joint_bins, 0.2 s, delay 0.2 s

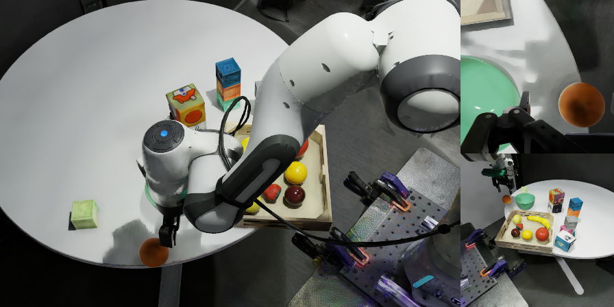R joints 21 27 11 -122 -10 150 10, 489 317 125, 2 2 -100, -51 86 1, 83. Camera 85 590 1110, 37 -42 -83, -75 -66 0

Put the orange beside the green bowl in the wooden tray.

130 132 128 136 128 124 130 242
